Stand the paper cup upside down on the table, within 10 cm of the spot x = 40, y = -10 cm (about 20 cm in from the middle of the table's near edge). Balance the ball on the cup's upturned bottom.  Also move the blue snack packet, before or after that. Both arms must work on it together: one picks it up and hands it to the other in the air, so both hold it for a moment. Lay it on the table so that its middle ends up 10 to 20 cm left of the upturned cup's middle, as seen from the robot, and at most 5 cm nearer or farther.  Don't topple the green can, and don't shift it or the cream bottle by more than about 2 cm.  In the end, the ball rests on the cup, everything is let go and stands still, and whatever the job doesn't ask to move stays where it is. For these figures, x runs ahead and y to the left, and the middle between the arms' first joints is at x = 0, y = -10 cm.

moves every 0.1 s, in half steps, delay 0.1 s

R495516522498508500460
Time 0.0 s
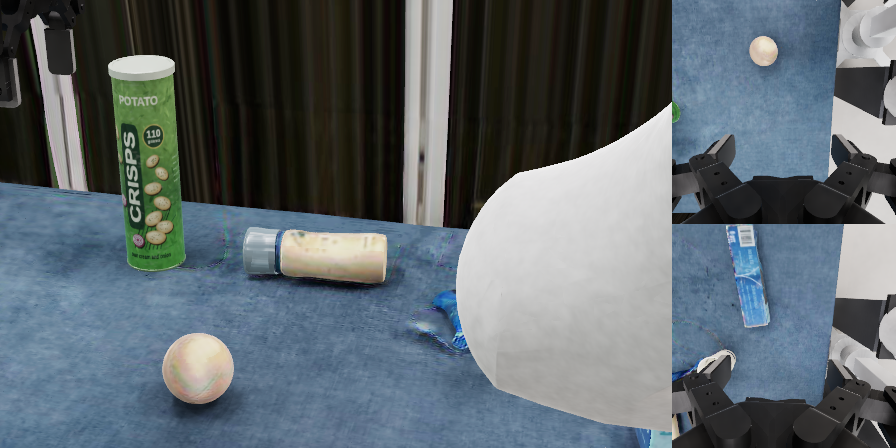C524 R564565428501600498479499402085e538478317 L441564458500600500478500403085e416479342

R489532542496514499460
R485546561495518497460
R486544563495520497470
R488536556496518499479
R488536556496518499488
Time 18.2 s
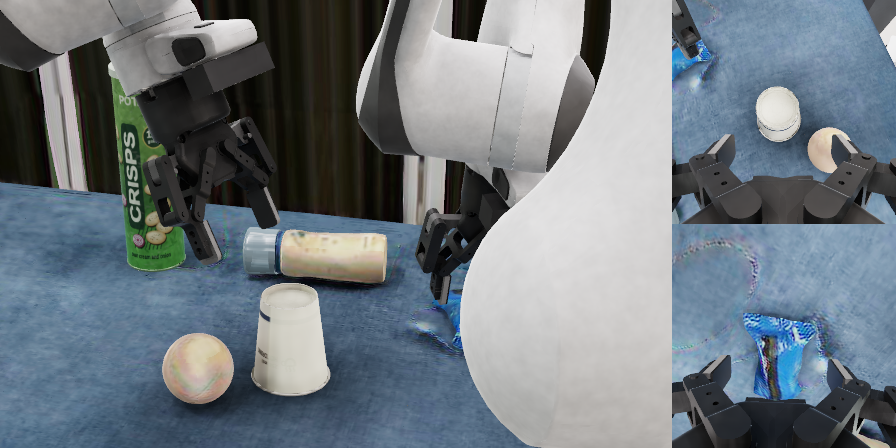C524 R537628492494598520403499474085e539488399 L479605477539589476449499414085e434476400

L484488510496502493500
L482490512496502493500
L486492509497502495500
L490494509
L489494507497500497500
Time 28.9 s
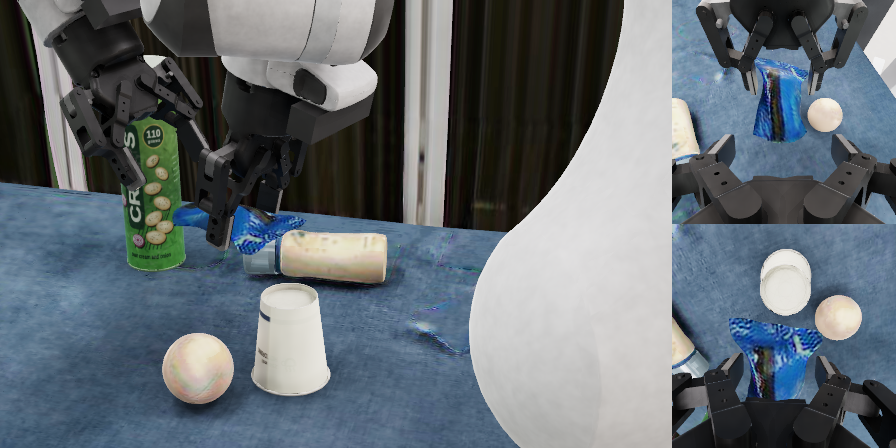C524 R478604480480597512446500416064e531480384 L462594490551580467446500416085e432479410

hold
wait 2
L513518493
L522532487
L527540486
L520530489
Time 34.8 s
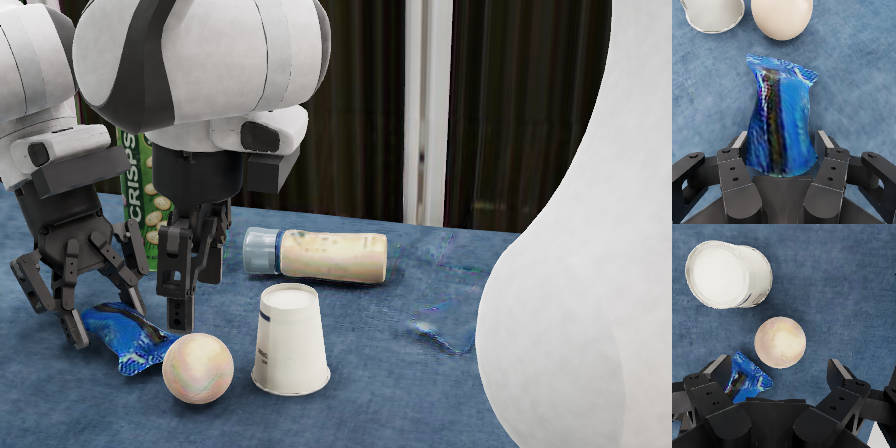C524 R469616462494600501485501401085e526482385 L444635487537585463430499429056e438493430

R501508504
R503504505
R503502505
R505504503
R502504502
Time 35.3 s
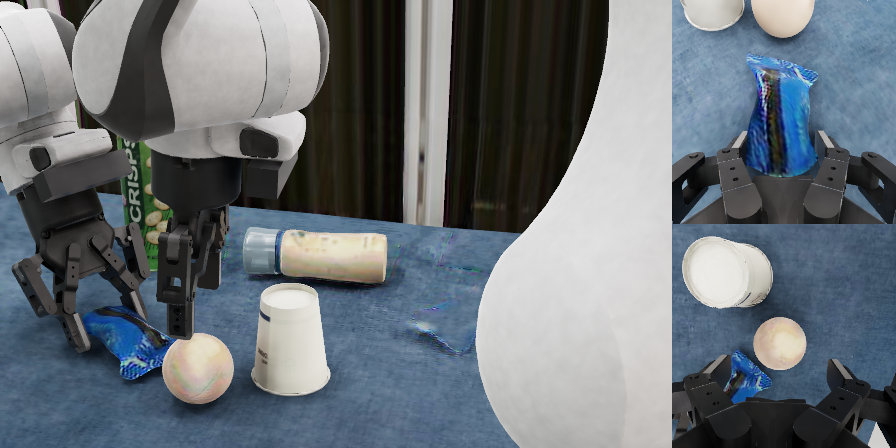C524 R469617462494600502486501401085e526482385 L444635487537585463430499429056e438494430

hold
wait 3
L500498500500502500529
L500498500500502500529
L498498500500500500529
L498500498500500500521
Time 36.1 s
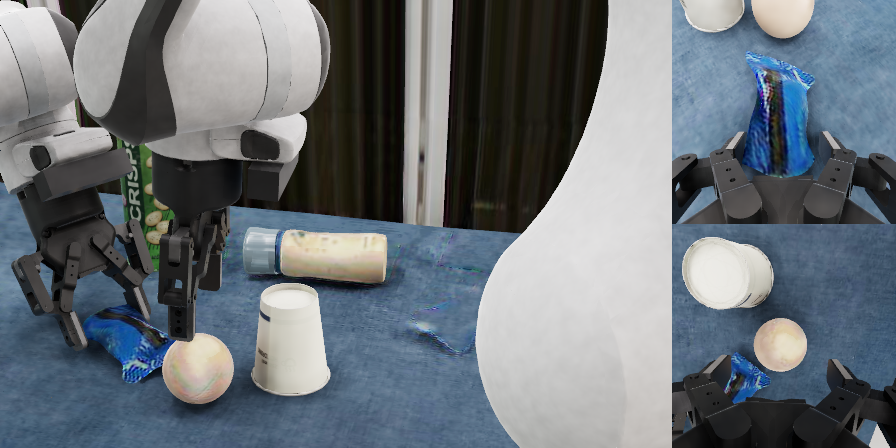C524 R469617462494600502486501401085e526483386 L444635487537585463429500429073e437493430

L495478503500500500512
L491456506
L479428509
L471418507
L459420501501498506500
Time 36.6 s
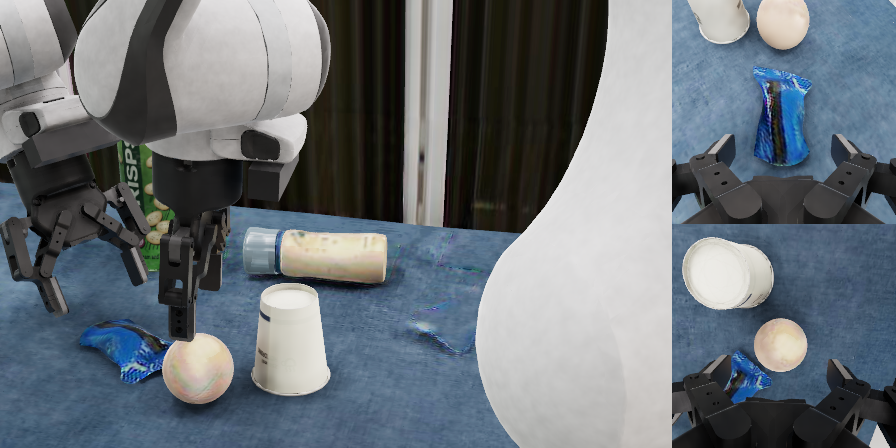C524 R469617462494600502486501401085e526483386 L441623489537585464429501429085e434488424

L452426497504498507500
L451438493504498507500
L453446492503498505500
L473472498
L493492495
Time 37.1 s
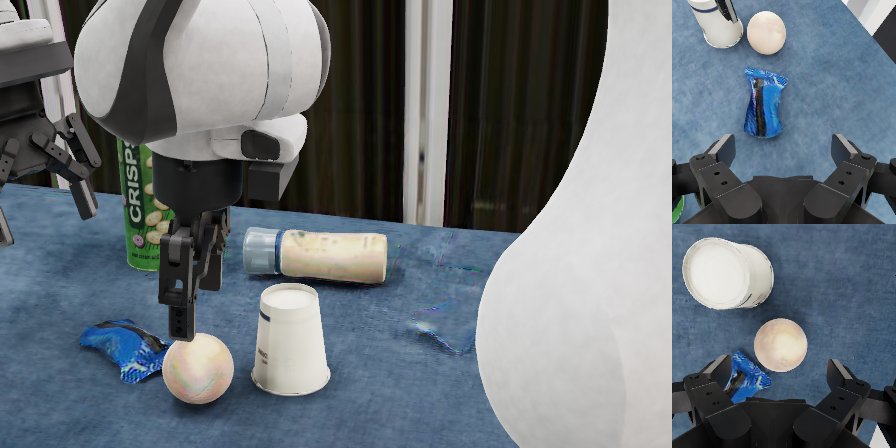C524 R469617462494600502486501401085e526483386 L430607489534588468431501428085e429481415

L503508497
L502506500
hold
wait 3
R500518500
R498536500
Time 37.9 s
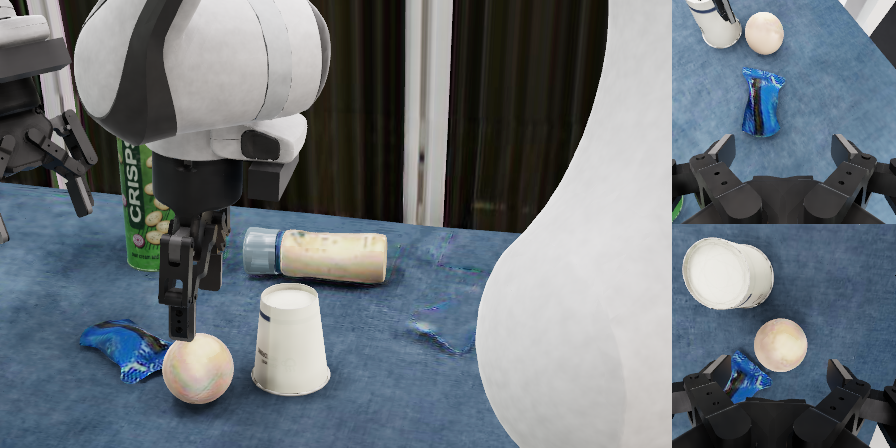C524 R469618462494600502486501401085e525483387 L430608489534588467431500428085e428481414

R498550502
R497542503
R497528503
R496514501
R498514500
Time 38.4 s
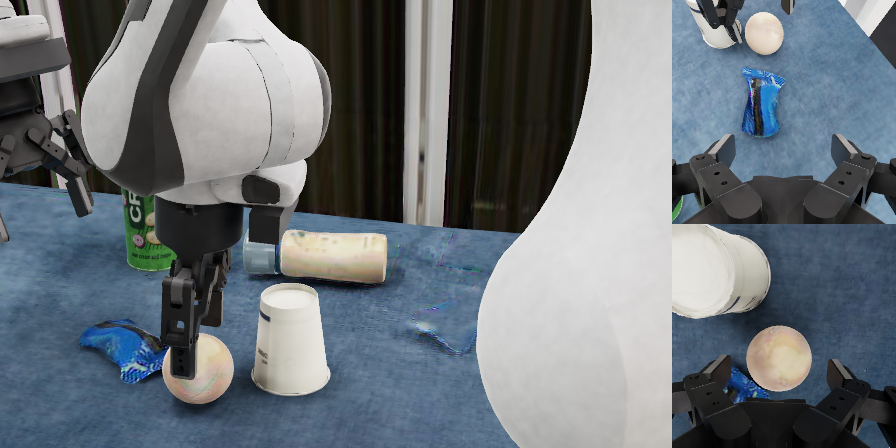C524 R469627462494600502486501401085e523487392 L430608489534588467431500428085e428481414

R498514502
R498516502
R498516502
R498514500
R498514500
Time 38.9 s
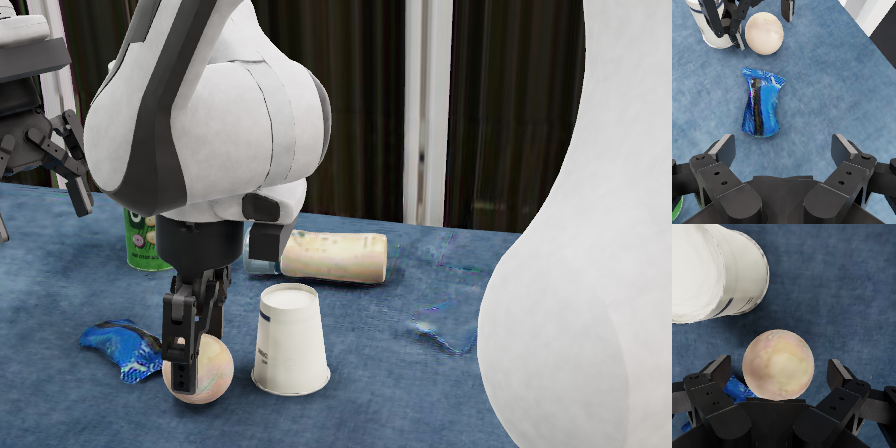C524 R469631462494600502486501401085e522489394 L430608489534588467431500428085e428481414

R498510500
R498504502502500500460
R498500502502500500460
R498500500500500498460
R500500500500500498460
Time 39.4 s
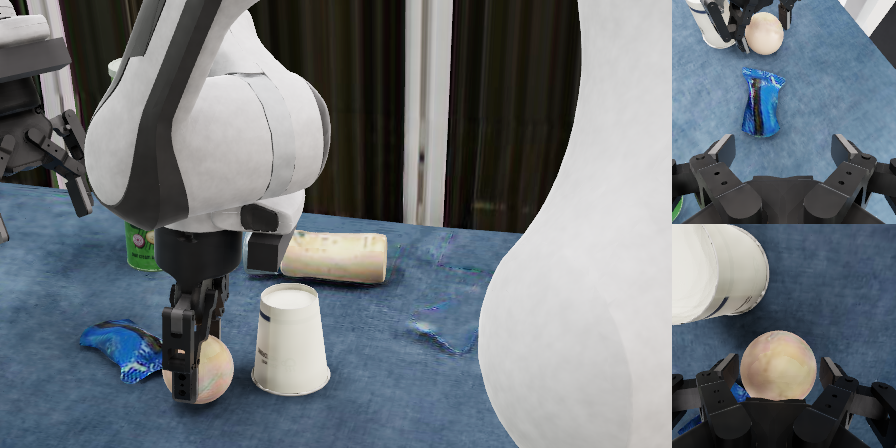C524 R468632462494600502486502401064e521490395 L430608489534588467431500428085e428481414

R500500500500500500460
R500500500500500500460
R502500500500500500460
R502500500500500500460
R502500500500500500460
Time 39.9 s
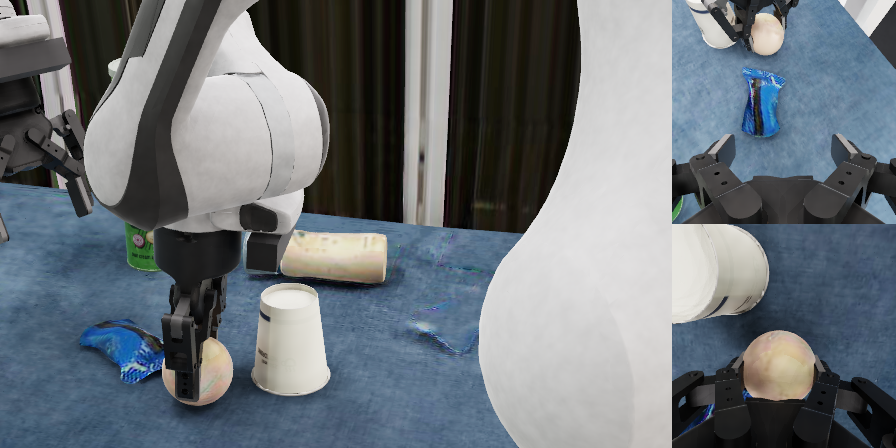C524 R468632462494600503486502401051e521488393 L430608489534588467431500428085e428481414

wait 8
R500468500
R500436500
R511398504498506498490
R523388509498510498490
R546398520498512498490
